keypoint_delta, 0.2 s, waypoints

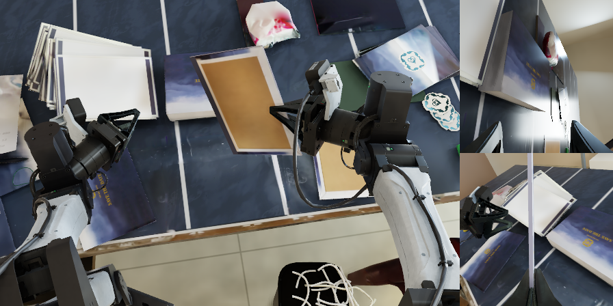R 89 674 369, -86 28 43, 50 33 80, 2. L -185 784 403, 53 31 79, 37 -92 11, 50. Camera 915, 1 92 40, 100 -1 0

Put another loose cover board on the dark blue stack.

R500485498507509508500488504 L488507496481530512447522504
